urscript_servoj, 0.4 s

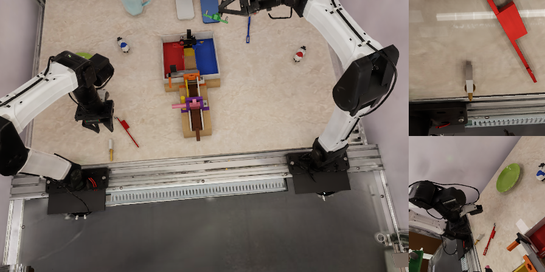R joints 20 106 101 -33 -66 19, 378 -101 313, -1 97 -25, 57 -20 -80, 13. L joints -30 87 62 -83 11 -29, 140 282 102, -37 -1 -93, 2 -100 1, 40. Camera -143 -11 912, 28 -2 -96, -8 -100 0
servoj([0.3478, 1.8519, 1.7560, -0.5792, -1.1566, 0.3333]) # right
rq_move(221) # right
servoj([-0.5238, 1.5267, 1.0842, -1.4494, 0.1994, -0.5065]) # left
rq_move(148) # left

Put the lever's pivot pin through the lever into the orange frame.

rq_move(255) # right
servoj([-0.5117, 1.5165, 1.0886, -1.5033, 0.2047, -0.4966]) # left
rq_move(146) # left
